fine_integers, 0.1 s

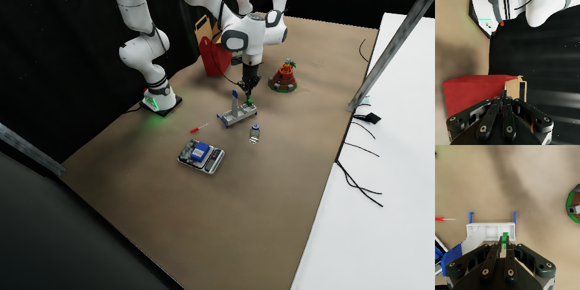R 473 -334 145, 0 -1 -100, 47 88 0, 13. L 175 -81 249, -96 -21 -18, -17 -4 98, 4. Camera 811 -1087 771, -37 48 -80, 84 54 -6
47317,-33416,14521,7554,30449,-88,1319,17511,-8119,24867,14479,-11638,-9810,375

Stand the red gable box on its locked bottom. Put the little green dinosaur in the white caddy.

47287,-33381,14508,7470,30453,-36,0,19618,-7660,24316,14431,-11704,-9809,12
